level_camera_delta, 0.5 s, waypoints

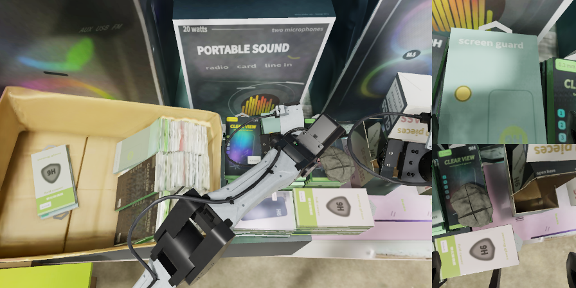R 367 539 244, 9 87 48, 98 0 -19, 98. L 185 703 391, 6 72 69, 98 -18 10, 98. Camera 1537, 0 88 47, 100 0 0

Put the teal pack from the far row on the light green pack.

R500500500500500500501 L486520495498501510501
